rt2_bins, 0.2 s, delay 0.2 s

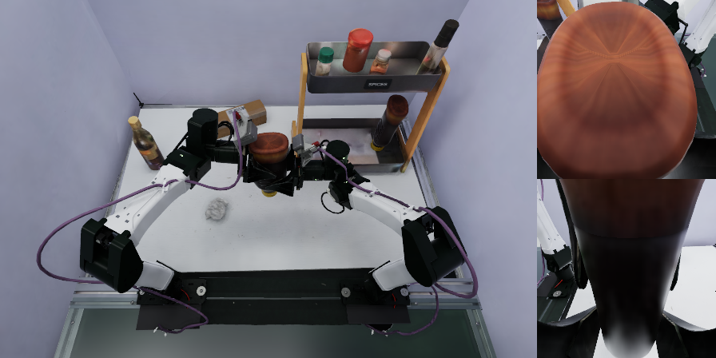R 266 13 238, 1 100 -2, 100 -1 -3, 55. L 268 6 304, -1 -99 -11, -100 1 2, 60. Camera -161 19 949, 51 0 -86, 0 -100 0

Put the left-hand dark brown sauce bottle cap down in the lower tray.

0 128 128 127 127 129 127 215 127 130 130 127 127 128 0
